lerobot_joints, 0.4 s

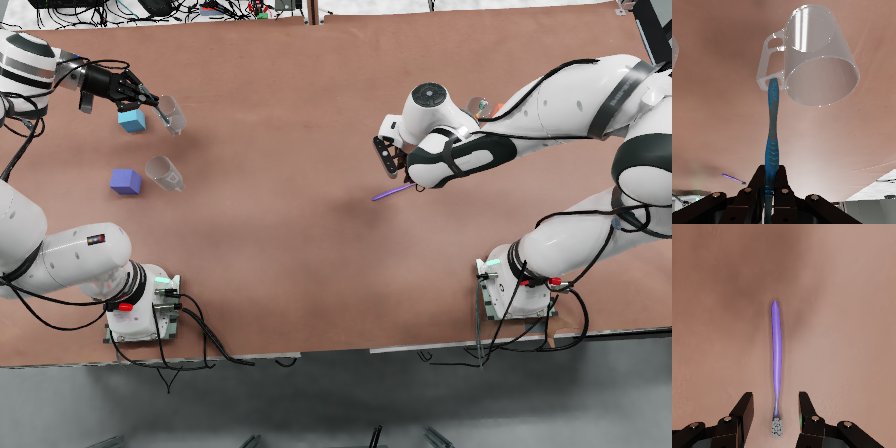R joints 25 -4 21 -154 2 150 -65, 280 -235 109, 0 0 -100, 94 33 0, 42. L joints 14 11 -1 -127 -52 113 -41, 510 479 192, 2 -75 -67, 100 -3 6, 10. Camera -206 -13 1103, 32 -1 -95, -6 -100 0
{"right_j1.pos": 25.0, "right_j2.pos": -3.7, "right_j3.pos": 21.3, "right_j4.pos": -154.2, "right_j5.pos": 1.8, "right_j6.pos": 150.3, "right_j7.pos": -64.6, "right_grip.pos": 47, "left_j1.pos": 14.1, "left_j2.pos": 11.4, "left_j3.pos": -0.7, "left_j4.pos": -126.7, "left_j5.pos": -51.6, "left_j6.pos": 112.5, "left_j7.pos": -41.3, "left_grip.pos": 12}

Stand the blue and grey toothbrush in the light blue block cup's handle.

{"right_j1.pos": 25.0, "right_j2.pos": -3.8, "right_j3.pos": 21.3, "right_j4.pos": -154.2, "right_j5.pos": 1.8, "right_j6.pos": 150.3, "right_j7.pos": -64.6, "right_grip.pos": 47, "left_j1.pos": 14.3, "left_j2.pos": 11.5, "left_j3.pos": -0.8, "left_j4.pos": -126.3, "left_j5.pos": -52.0, "left_j6.pos": 112.2, "left_j7.pos": -41.3, "left_grip.pos": 0}
